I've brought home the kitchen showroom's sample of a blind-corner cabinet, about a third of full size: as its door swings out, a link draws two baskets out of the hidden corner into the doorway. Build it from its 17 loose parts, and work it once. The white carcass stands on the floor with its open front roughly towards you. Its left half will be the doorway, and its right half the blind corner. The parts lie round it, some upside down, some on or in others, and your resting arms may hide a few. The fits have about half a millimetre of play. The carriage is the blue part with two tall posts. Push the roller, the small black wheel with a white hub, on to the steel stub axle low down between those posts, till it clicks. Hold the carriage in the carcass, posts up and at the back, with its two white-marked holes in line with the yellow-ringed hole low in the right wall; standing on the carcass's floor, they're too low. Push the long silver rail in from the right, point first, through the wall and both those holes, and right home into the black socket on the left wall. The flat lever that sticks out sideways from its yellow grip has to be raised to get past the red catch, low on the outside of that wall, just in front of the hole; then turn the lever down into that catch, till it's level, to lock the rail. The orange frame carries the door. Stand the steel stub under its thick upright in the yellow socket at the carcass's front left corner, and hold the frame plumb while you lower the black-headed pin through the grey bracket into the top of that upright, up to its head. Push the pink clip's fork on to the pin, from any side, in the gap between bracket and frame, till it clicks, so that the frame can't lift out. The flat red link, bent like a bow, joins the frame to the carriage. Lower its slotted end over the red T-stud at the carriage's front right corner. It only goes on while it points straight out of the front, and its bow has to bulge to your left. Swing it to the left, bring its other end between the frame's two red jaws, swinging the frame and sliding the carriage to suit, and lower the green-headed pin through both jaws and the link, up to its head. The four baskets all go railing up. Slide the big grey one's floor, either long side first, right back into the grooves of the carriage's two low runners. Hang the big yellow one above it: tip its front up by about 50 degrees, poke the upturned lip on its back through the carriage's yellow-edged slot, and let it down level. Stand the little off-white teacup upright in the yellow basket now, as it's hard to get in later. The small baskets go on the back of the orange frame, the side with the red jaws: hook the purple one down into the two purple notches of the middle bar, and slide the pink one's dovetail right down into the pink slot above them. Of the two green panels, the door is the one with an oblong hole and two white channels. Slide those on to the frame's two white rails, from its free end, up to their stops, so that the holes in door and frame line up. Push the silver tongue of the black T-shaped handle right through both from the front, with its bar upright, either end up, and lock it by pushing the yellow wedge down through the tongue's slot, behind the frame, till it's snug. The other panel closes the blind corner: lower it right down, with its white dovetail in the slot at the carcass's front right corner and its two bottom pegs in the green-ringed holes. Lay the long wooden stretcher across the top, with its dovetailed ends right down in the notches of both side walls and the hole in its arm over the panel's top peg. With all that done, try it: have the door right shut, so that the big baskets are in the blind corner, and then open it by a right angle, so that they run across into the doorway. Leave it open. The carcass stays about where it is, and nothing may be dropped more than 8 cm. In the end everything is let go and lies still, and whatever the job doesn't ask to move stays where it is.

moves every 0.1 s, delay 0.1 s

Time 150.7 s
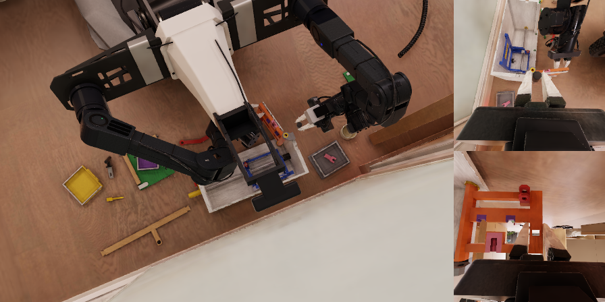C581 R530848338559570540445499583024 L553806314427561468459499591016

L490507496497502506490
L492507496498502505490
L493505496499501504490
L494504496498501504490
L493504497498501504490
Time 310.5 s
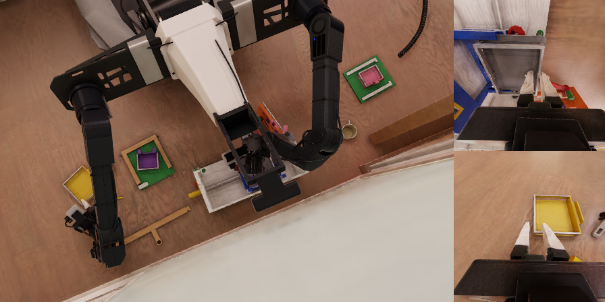C581 R367865256438550561570500571022 L521855301499600501462499593011

L505501490
L505500491
L505500492500500499500
L505500492
L504501492
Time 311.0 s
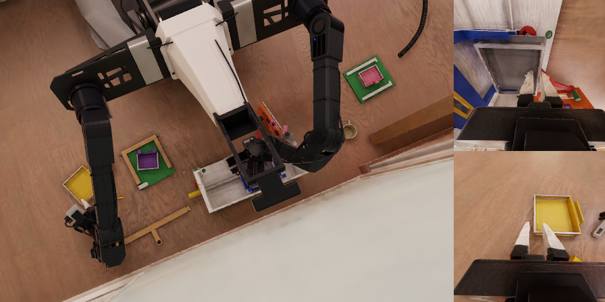C581 R367865256438550561570500571022 L522854297499600500462500593011

L505501492
L505501492
L505501492
L504500494
L502500496
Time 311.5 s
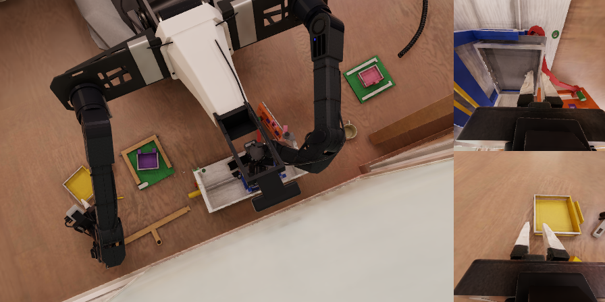C581 R367865256438550561570500571022 L524855294500600501462499593011

L502500497
L502501497
L502501497
L502501497
L502500497
L502500497
L502500497
L500500500500500500500
hold
hold
hold
L500501500
L501501500
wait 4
L501501499
L501501498499499499500
L501500498
L501500498
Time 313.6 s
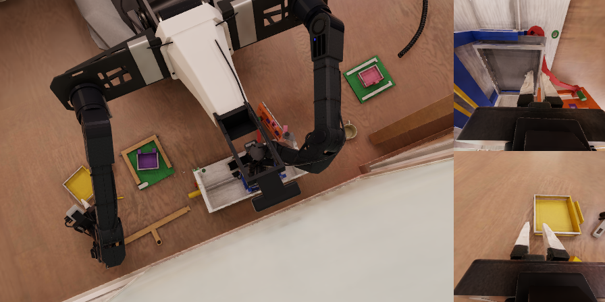C581 R367865256438550561570500571022 L524855294500600501463499593011

L501500498
L501500498
L501500498
L501500498
L501500498
L501500498
L500500501
L498500503500500500500
L497499504
L497499504
L497499504
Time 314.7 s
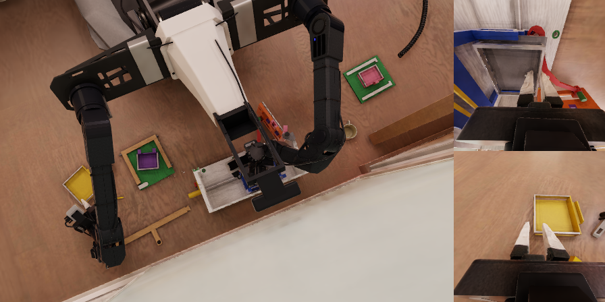C581 R367865256438550561570500571022 L524855294500600500462500593011

L497499504
L497499504
L498499504
L497499503
L498500502
L499500502
L499500502
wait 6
L500493499
L500487499
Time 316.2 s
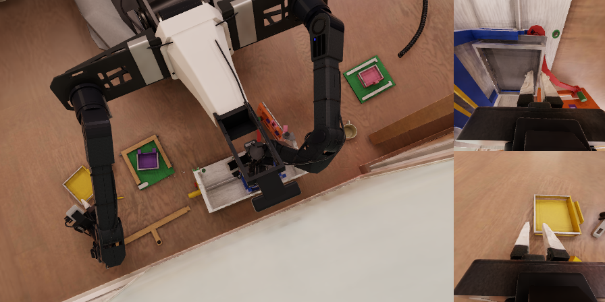C581 R367865256438550561570500571022 L524855295501600500462500593011

L500477498
L498470497
L499478497
L500489496
L501497499
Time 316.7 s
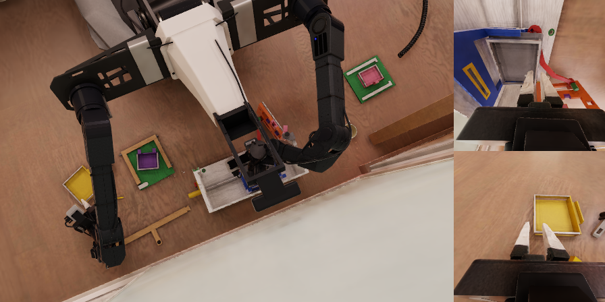C581 R367865256438550561570500571022 L524846294500600500462500593011

hold
hold
hold
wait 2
R495505505
R490509510
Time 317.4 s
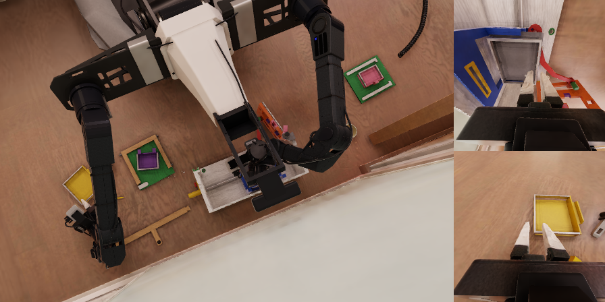C581 R367865256438550561570500571022 L524846294500600501462500593011

R488510513
R489508512
R492506509
R495504506
R496504505
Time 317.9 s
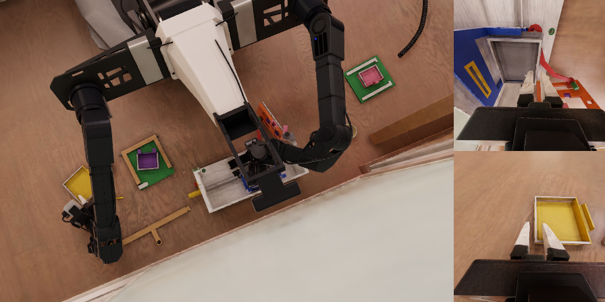C581 R363869260438550561570500571022 L524846294500600501462500593011

R495504505
R494504506500501499500
R494504506
R495503504
R497502503
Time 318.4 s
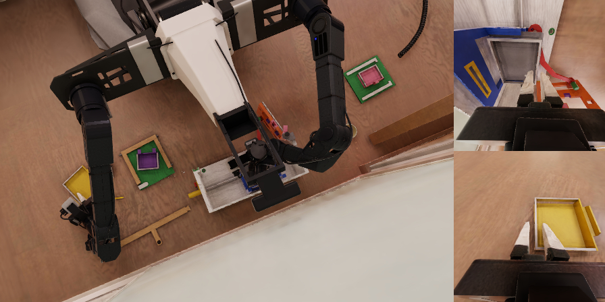C581 R361871262439550561571500571022 L524846294500600501462500593011

hold
R499500500501500500478
R500500500501500500478
R500500500500500500490
hold
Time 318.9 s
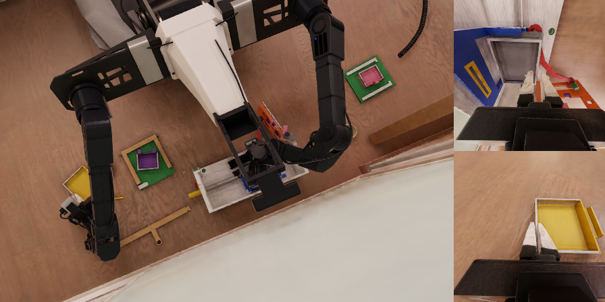C581 R360871263439550561571500571004 L524846294500600501462500593011

hold
hold
hold
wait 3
R501484500501499500496 L512483500498496499510
R502468501501499499496 L525465501496491498510
